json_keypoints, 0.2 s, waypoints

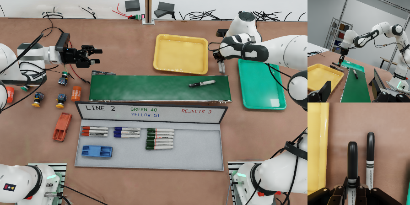R 647 -427 64, 0 0 -100, -2 -100 0, 17. L 547 228 260, 0 -100 0, -94 0 35, 76. Camera 7 3 1092, 34 -3 -94, -1 -100 3
{"right": {"points": [647.5, -427.3, 184.2, 647.6, -409.1, 64.2, 646.7, -445.7, 64.2]}, "left": {"points": [547.3, 348.5, 259.9, 502.1, 228.6, 276.9, 591.9, 228.3, 243.8]}}

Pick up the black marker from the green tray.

{"right": {"points": [665.8, -431.8, 149.2, 665.7, -421.4, 29.2, 665.2, -441.6, 29.1]}, "left": {"points": [547.5, 348.7, 259.9, 502.1, 228.9, 277.0, 592.2, 228.5, 243.6]}}
